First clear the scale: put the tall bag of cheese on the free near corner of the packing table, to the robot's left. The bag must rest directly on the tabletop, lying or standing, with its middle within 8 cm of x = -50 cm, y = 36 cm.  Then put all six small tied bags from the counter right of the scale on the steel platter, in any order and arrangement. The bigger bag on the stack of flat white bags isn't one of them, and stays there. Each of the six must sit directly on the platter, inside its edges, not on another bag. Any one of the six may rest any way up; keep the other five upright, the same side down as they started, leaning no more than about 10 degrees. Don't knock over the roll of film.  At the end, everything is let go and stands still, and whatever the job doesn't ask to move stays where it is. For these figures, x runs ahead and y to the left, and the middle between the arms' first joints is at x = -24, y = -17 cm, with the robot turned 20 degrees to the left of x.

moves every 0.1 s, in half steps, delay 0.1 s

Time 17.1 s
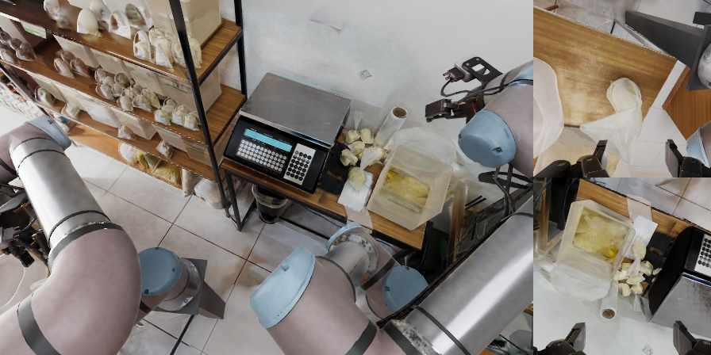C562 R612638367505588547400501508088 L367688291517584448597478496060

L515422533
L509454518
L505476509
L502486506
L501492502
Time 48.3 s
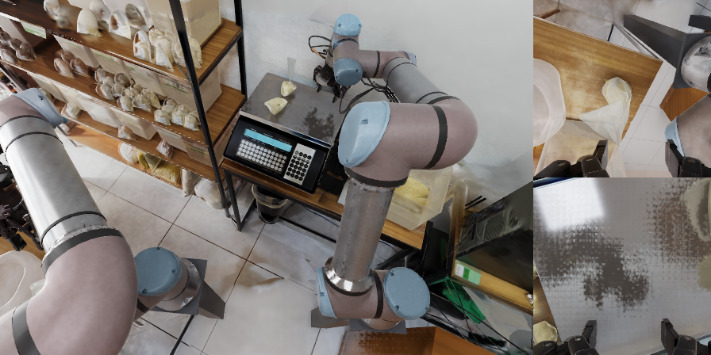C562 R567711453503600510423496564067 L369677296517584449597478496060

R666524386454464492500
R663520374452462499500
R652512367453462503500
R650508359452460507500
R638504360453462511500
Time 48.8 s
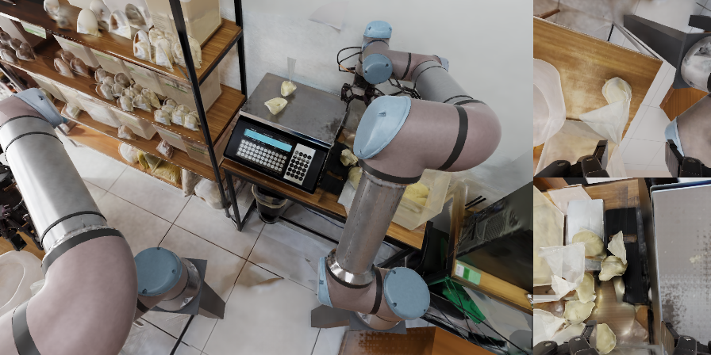C562 R594714435507599485412513546067 L369677296517584449597478496060

R614502377460466511500
R584500404470476510500
R553500436479484508500
R529500461487490506500
R515500479492496502500
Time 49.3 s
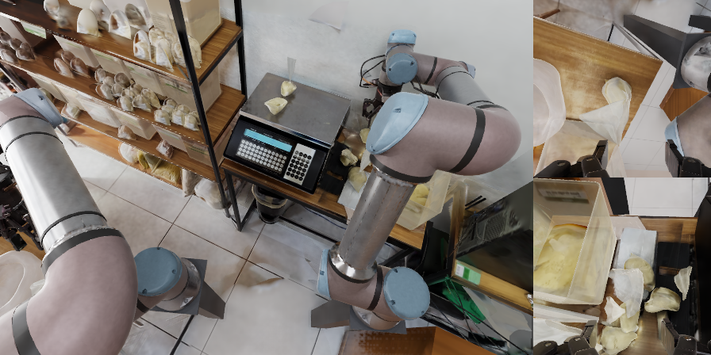C562 R610714418506595468405515529067 L369677296517584449597478496060

R507500488
R502500493
R501500498
hold
R504524505
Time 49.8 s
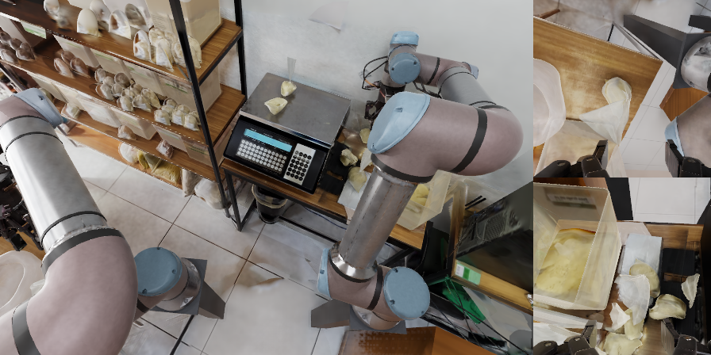C562 R611714416505594466405515527067 L369677296517584449597478496060

R507582519
R512656530
R513722532
R511750526
R506700515
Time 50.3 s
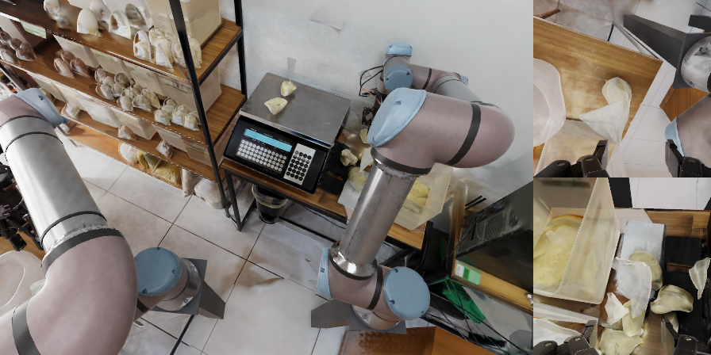C562 R612729420506594466405516527067 L369677296517584449597478496060

R504662505
R500604500
R499564498
R499536498
R499520498
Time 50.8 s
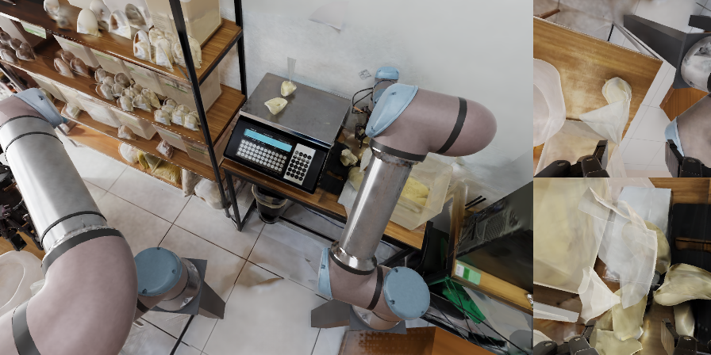C562 R613751421506594466405516527067 L369677296517584449597478496060

R499510498
hold
hold
R500494500
R500494500
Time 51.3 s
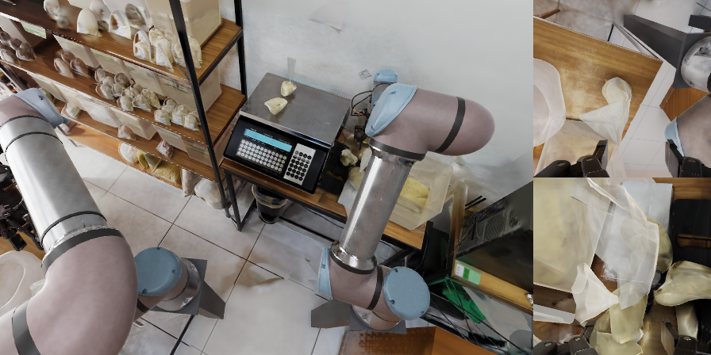C562 R613754421506594466405516527067 L369677296517584449597478496060

R500494500
R501494502
R501494502
R501494502
R501496502
hold
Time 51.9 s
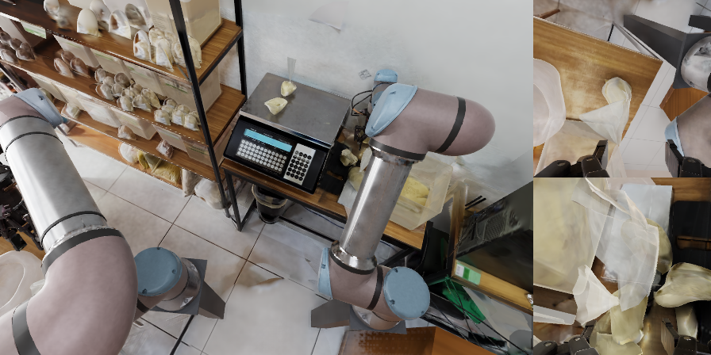C562 R613753421506594466405516527067 L369677296517584449597478496060

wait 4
R499512498
R500520494
R502530491
R500540485
R502544483
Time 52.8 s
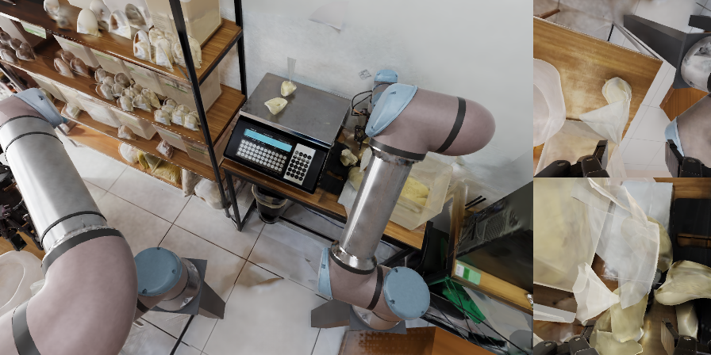C562 R613754421506594466405516527067 L369677296517584449597478496060

R502544483500498500500
R502544483
R502542483
R502540483
R500536484
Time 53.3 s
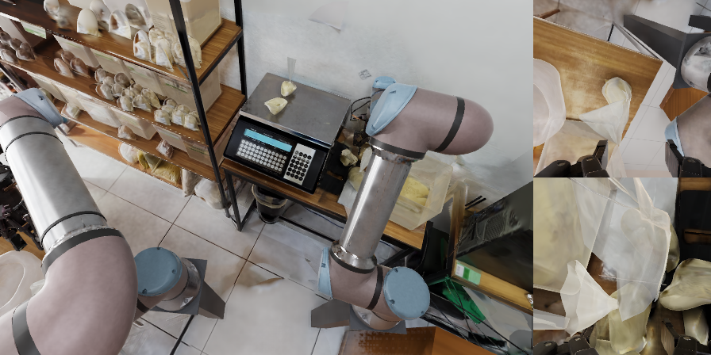C562 R614760419506594467405515527067 L369677296517584449597478496060

R501528487498500501460
R499520490498500501460
R500514492498500501460
R500510494
R498508494498500501460
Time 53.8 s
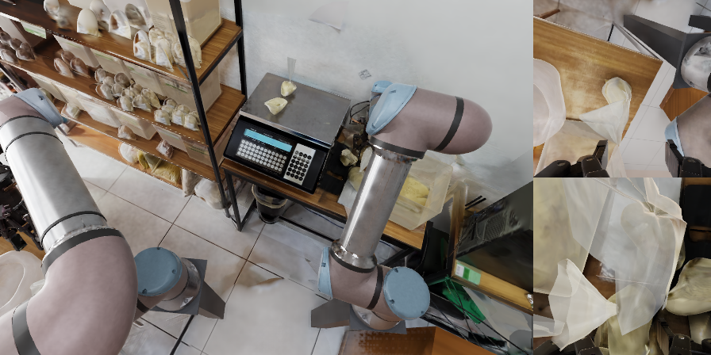C562 R614763418506594467405515527053 L369677296517584449597478496060

R498506494498500501460
R498506494498500501467
R498504494498500501467
R499494498500500500467
R501484502
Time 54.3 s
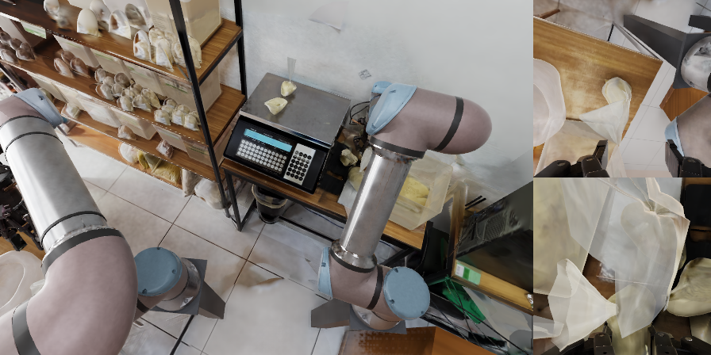C562 R614764418506594467405515527033 L369677296517584449597478496060

R505456509
R509428518
R511394524
R511370524
R507346519
R506330513
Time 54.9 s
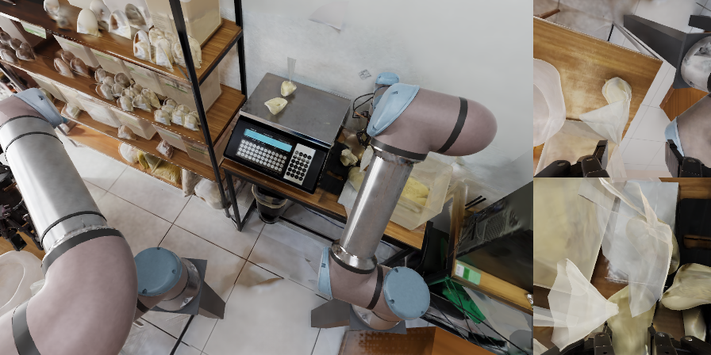C562 R615753420506594466405515526033 L369677296517584449597478496060

R502320508
R501358504
R499356502
R478358510
R457350518
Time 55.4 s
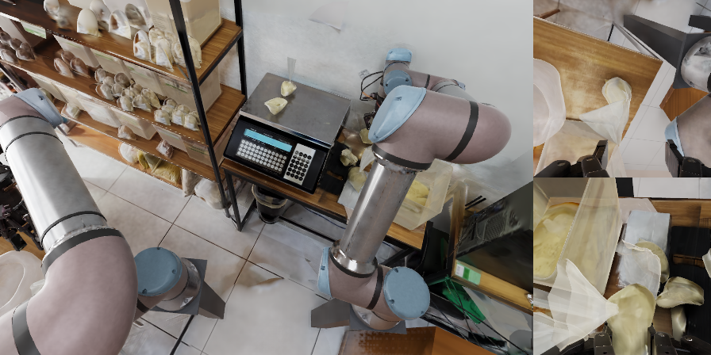C562 R615730421506594466405515526033 L369677296517584449597478496060

R423354529
R397364539
R411400533
R434432522
R460460513
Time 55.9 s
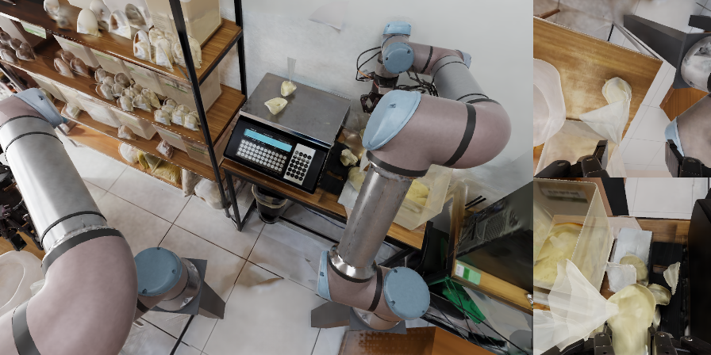C562 R605711425506594466405515526033 L369677296517584449597478496060

R479476506
R488486503
R494490502
R496492501
R498496501
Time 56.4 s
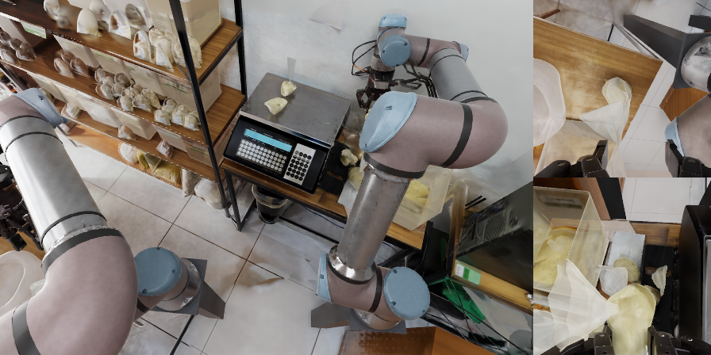C562 R601707426506594466405515527033 L369677296517584449597478496060

hold
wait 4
R491502513500492500490
R460504544500474500490
R412508588500448500490
R354514632500420500490
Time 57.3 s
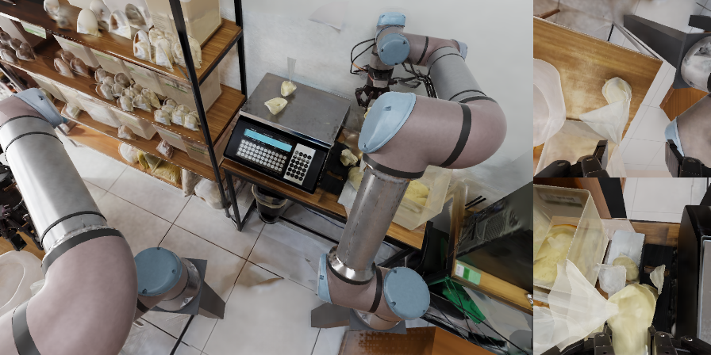C562 R599706428507594467404515523033 L369677296517584449597478496060

R295522660500398500490
R324520629500414500490
R294526627498406501490
R280530612498406499490
R274530599498408499490
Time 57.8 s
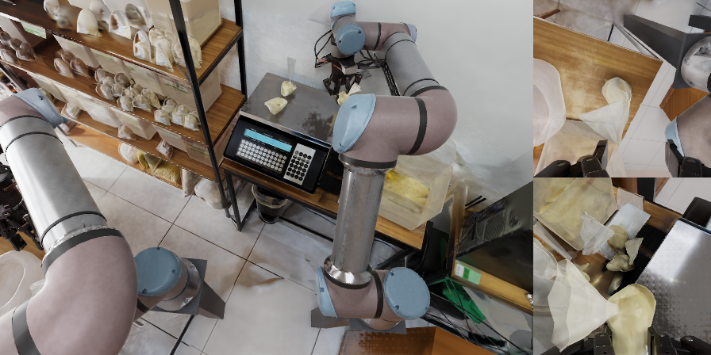C562 R574709448520594474403515479033 L369677296517584449597478496060

R305528576498422499490
R360522549498446499490
R414516526498468499490
R454510513498484499490
R479506506499492498490
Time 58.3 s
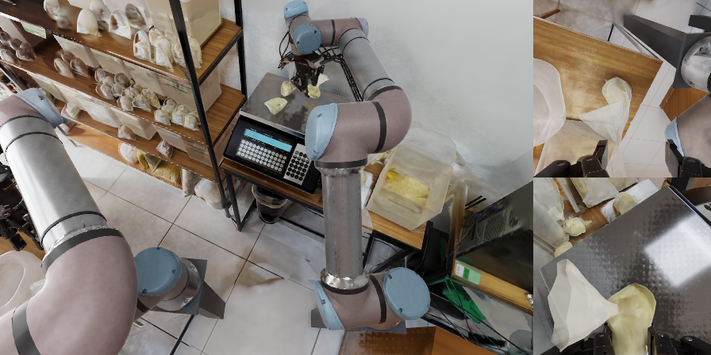C562 R549712459529594482417515447033 L369677296517584449597478496060

R490504503
R496504501
R498504501
hold
hold
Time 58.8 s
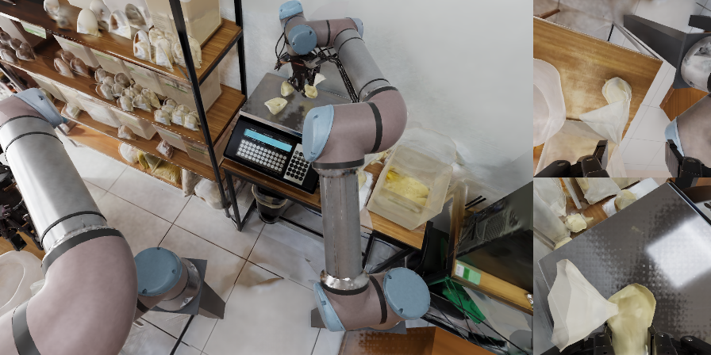C562 R547712459530594483418516444033 L369677296517584449597478496060

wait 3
R502508499
R502514499
R502520499
R504522499499502502490
R504522499
R502520499
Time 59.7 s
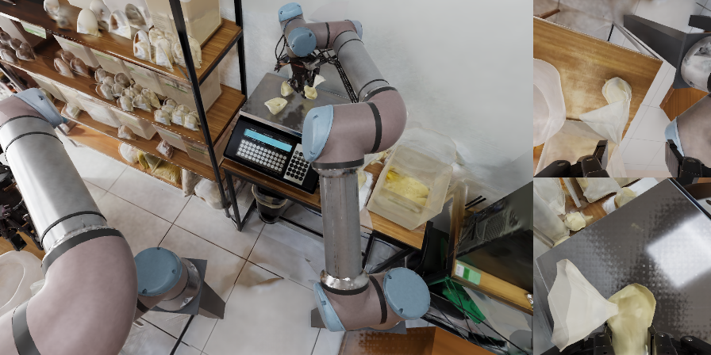C562 R547714460530594483418516444033 L369677296517584449597478496060

R502516499498500501540
R502512499498500501540
R502508499500500500540
R502504499500500500540
R502502499500500500539
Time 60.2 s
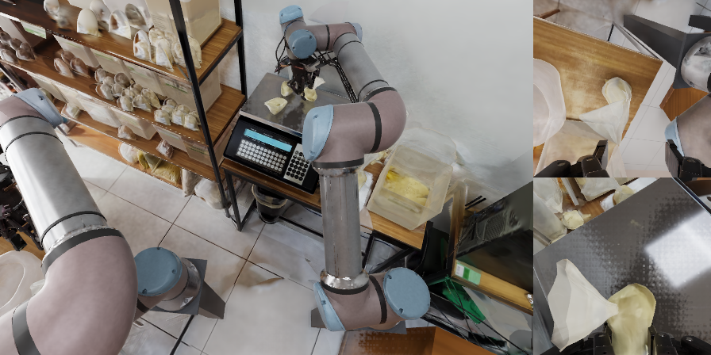C562 R547717460529594482418515445041 L369677296517584449597478496060

R502500499500500500524
R496484501500500500510
R491470505
R480432512
R471398516
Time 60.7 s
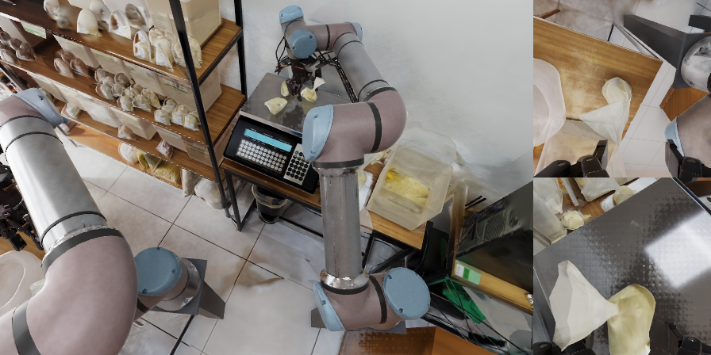C562 R547715460529594482418515445073 L369677296517584449597478496060

R473414514
R478434510
R485462504
R490480503
R494490502
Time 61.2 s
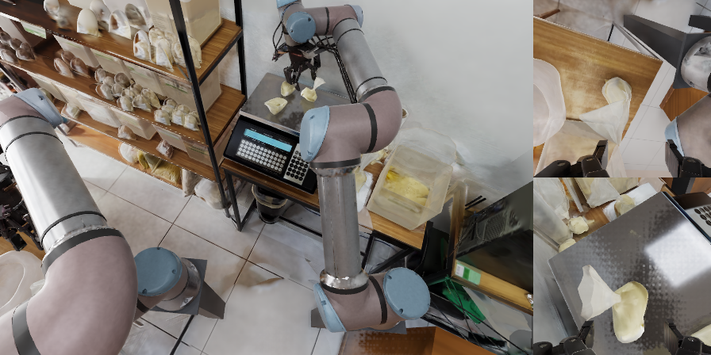C562 R544704462529594482418515445073 L369677296517584449597478496060

R496496501
hold
hold
hold
hold
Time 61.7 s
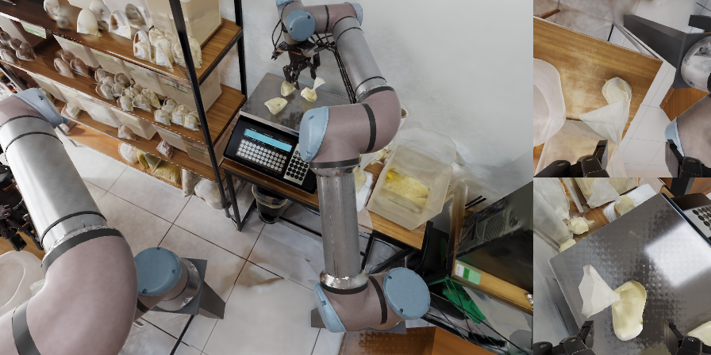C562 R544703462529594482418515445073 L369677296517584449597478496060

hold
R504500499
R514496498501498504500
R529492498502496508500
R548480495504492513500
R570470491507488519500
R587466484511484524500
R603462474514480527500
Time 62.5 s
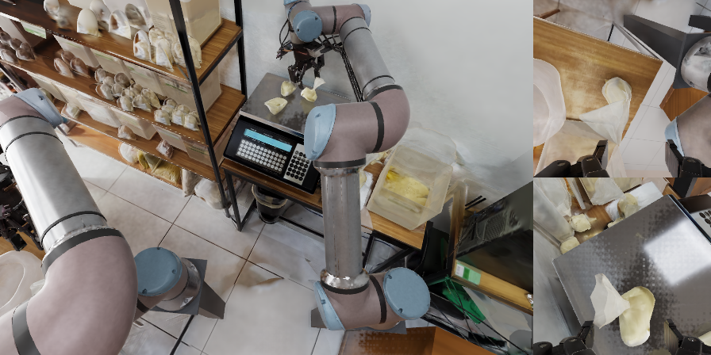C562 R548702461525596484419512442073 L369677296517584449597478496060

R616460462519476530500
R624460447521472532500
R630462429527468530500
R629466413530466527500
R625470397534464524500
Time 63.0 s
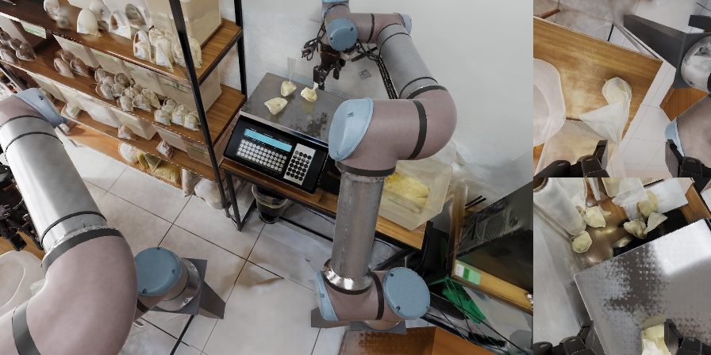C562 R565697455511599495426505433073 L369677296517584449597478496060

R617476383537462521500
R608482371538462517500
R595490362541462514500
R581496357539462508500
R567502359540464503500
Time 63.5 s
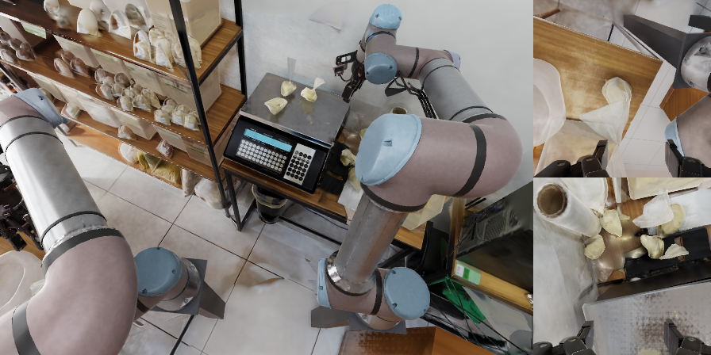C562 R582694438499599515439511421073 L369677296517584449597478496060

R552508365537466500500
R539510377535470499500
R528512391530474496500
R519510412524480496500
R513508434518486497500
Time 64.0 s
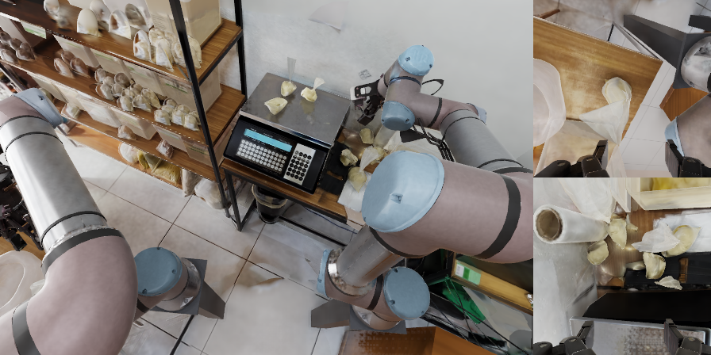C562 R590695419494594533453526416073 L369677296517584449597478496060

R507506459512492497500
R506502476506496498500
R503500487
R502500493
R503500495
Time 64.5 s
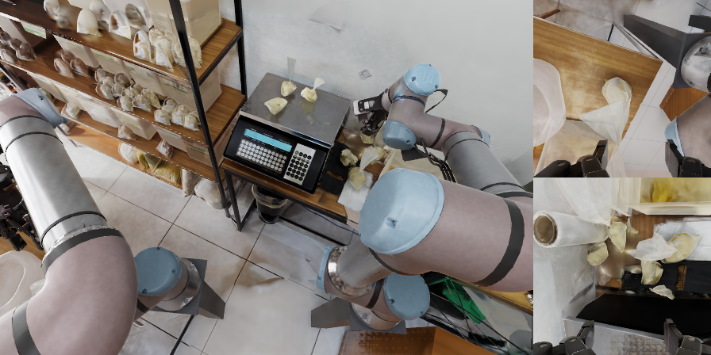C562 R591696413493592538457532415073 L369677296517584449597478496060

hold
hold
R502510501
R505544509
R505590517
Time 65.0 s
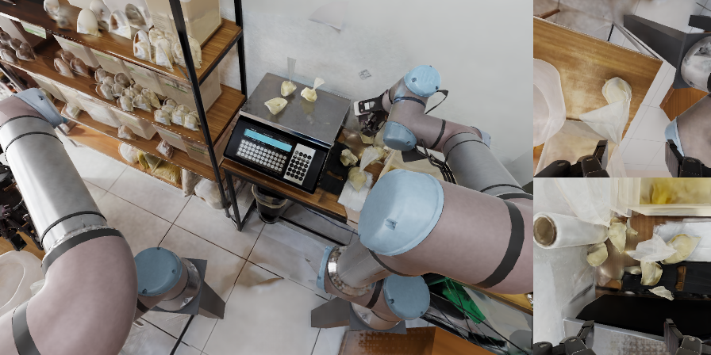C562 R591696412494592538458532415073 L369677296517584449597478496060

R505644519
R504684515
R502706506
R496706493
R493686483
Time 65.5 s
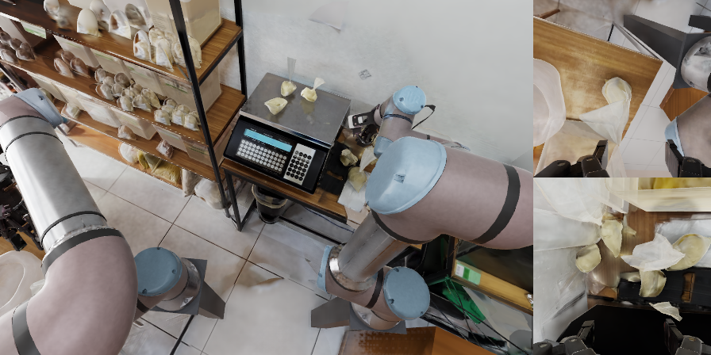C562 R592717415494592538458532415073 L369677296517584449597478496060

R490644480
R493596483
R495558489
R496532493
R497516497
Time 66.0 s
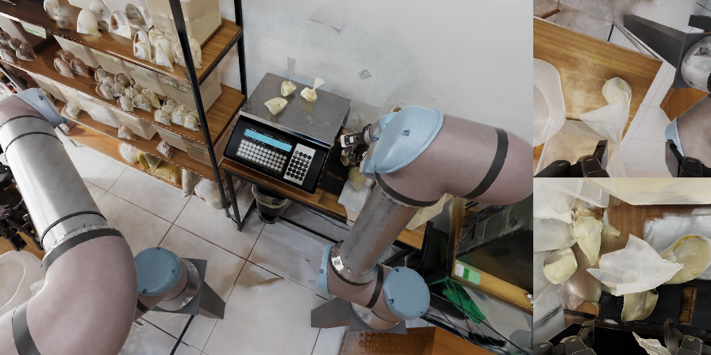C562 R592737413494592538458532415073 L369677296517584449597478496060

R498510499
R498506501
hold
hold
hold
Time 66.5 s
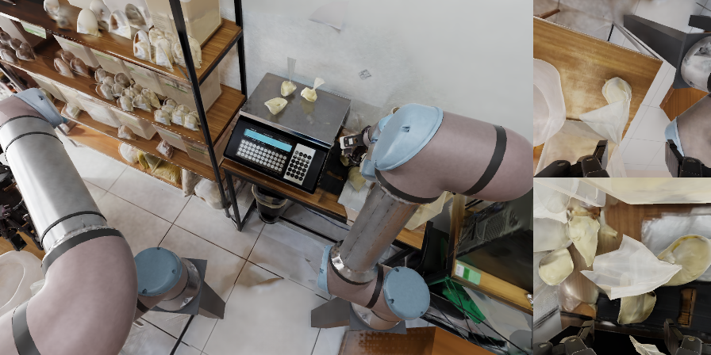C562 R591739412494592538458532415073 L369677296517584449597478496060

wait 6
R502510499
R502522499
R502534499
R501544498
R499550498500498500500
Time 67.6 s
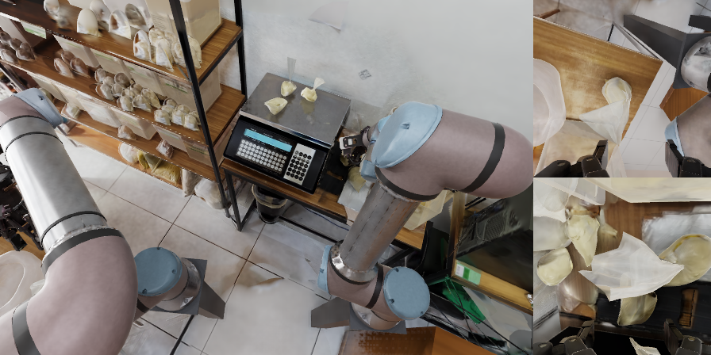C562 R591740413494592538458532415073 L369677296517584449597478496060

R500544500
R501544502
R499544502
R499544504
R499544504
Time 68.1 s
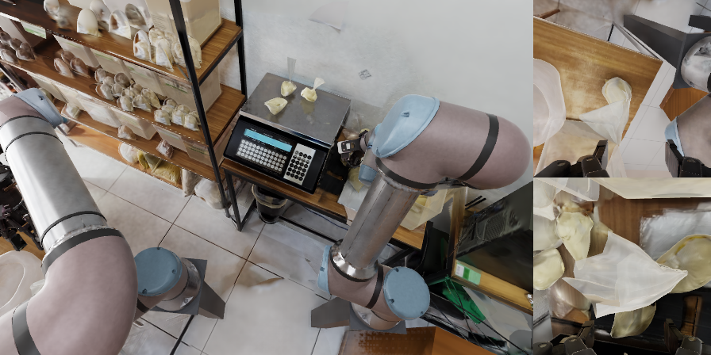C562 R591747413493592538458532415073 L369677296517584449597478496060

R498544507
R498542509
R498542509
R498540509
R498536507
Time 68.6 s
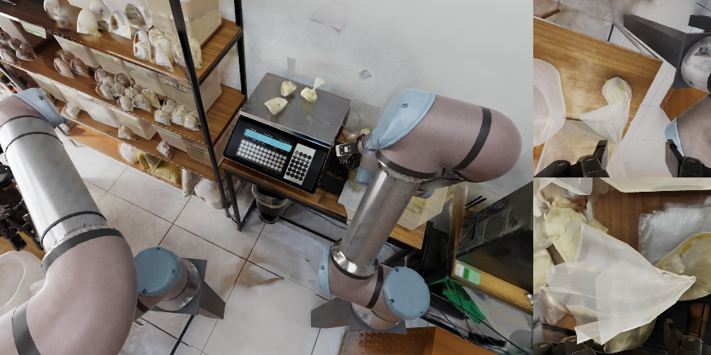C562 R591753414493592538458532415073 L369677296517584449597478496060

R498534507
R499524504500500500460
R499518502500500500460
R499510502500500500460
R500506500
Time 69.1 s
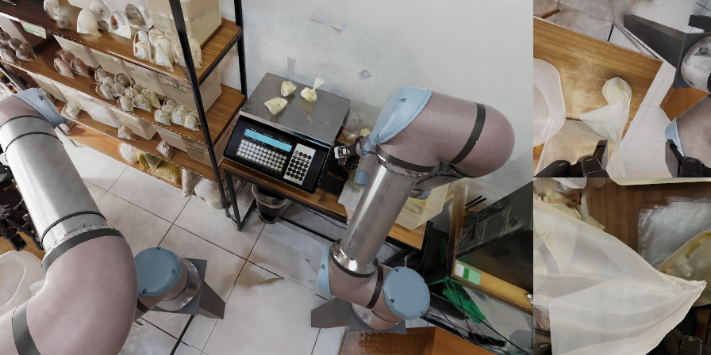C562 R591757415493592538458532415069 L369677296517584449597478496060

R500504500500500500460
R500504500500500500460
R499504498500500500460
R499502498500500500460
R501494504500500500460
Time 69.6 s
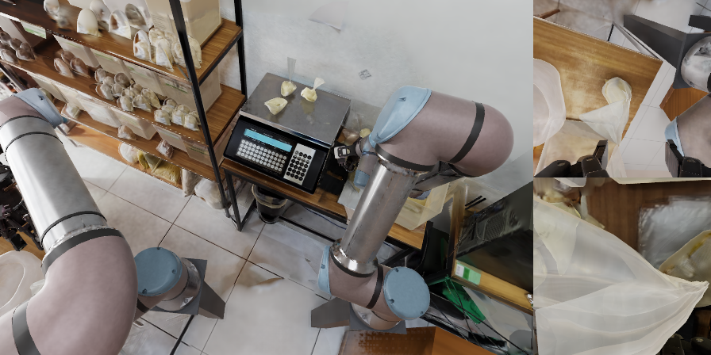C562 R591758415493592538458532415047 L369677296517584449597478496060

R505486509
R510460522
R516434537
R516396537
R515368531
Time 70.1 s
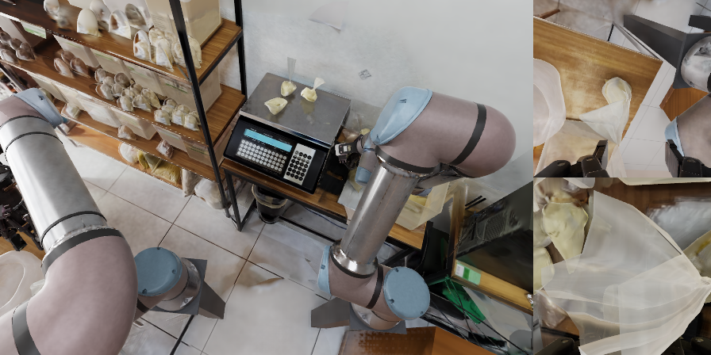C562 R592754417493592538458532415047 L369677296517584449597478496060

R512344522
R508330512
R502320508
R499316504
R498358501
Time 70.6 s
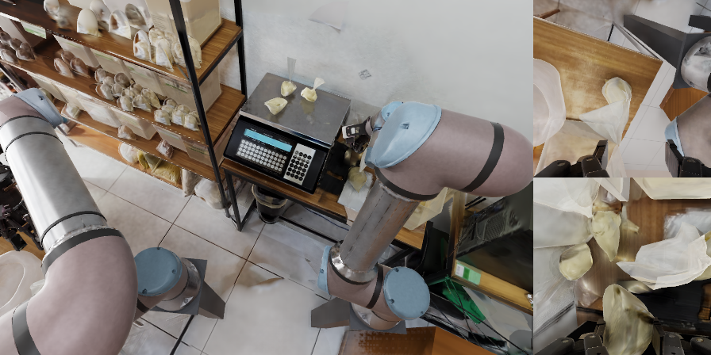C562 R593732421493592538458532415047 L369677296517584449597478496060

R478364510
R460368519
R430372538
R407374553
R421406545
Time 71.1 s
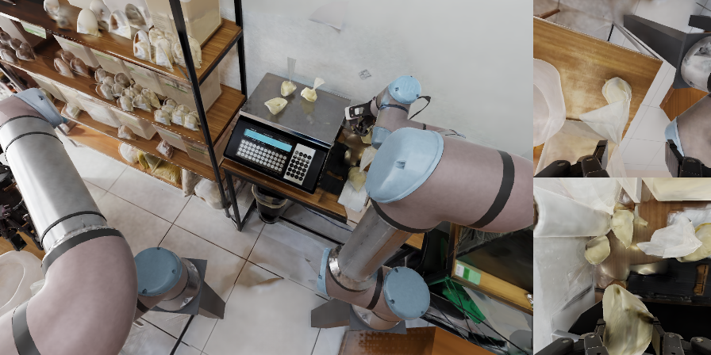C562 R589711423493592538458532415047 L369677296517584449597478496060

R442436530
R465462518
R481478507
R491488505
R496492501
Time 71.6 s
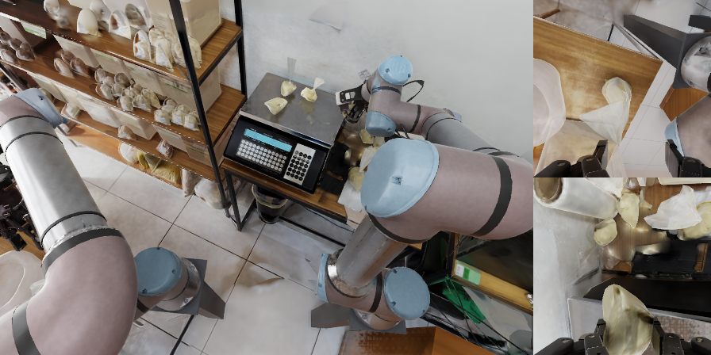C562 R581702428493592538458532415047 L369677296517584449597478496060

R498494501
hold
hold
hold
hold
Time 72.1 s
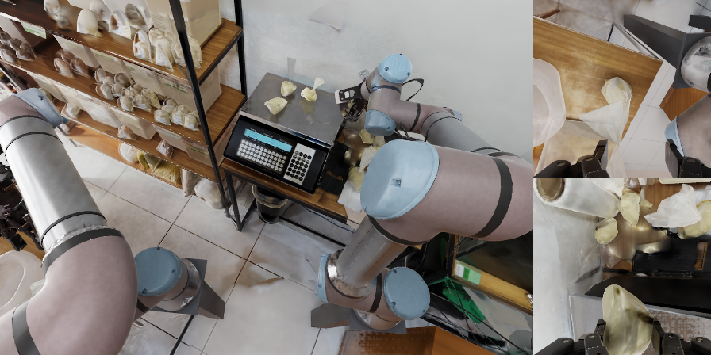C562 R580701428493592538458532415047 L369677296517584449597478496060

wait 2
R477506508
R412514526
R326526546
R245536554
R278532545
R258534533
R296530519
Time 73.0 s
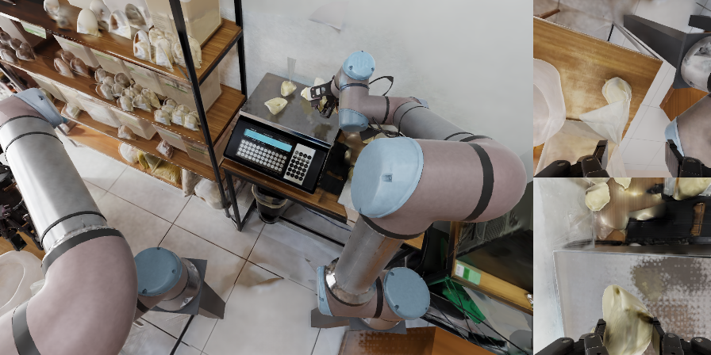C562 R556704434493592538458532415047 L369677296517584449597478496060

R349522510
R402516504
R445510503
R471506502500502500461
R486504502500502500467
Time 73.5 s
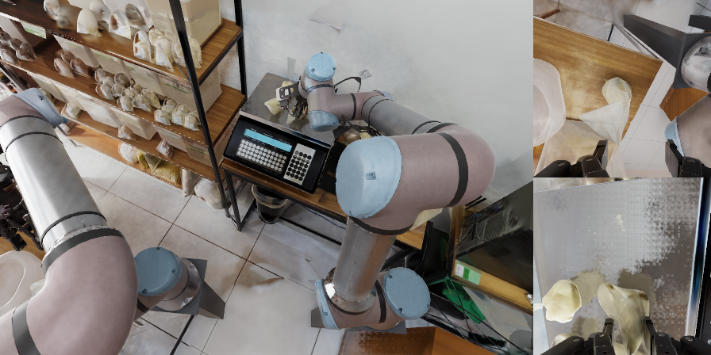C562 R535707436493592538458532415028 L369677296517584449597478496060

R494504500500502500477
R496504501498500501480
R500504500498500501480
R500502500498500501480
hold
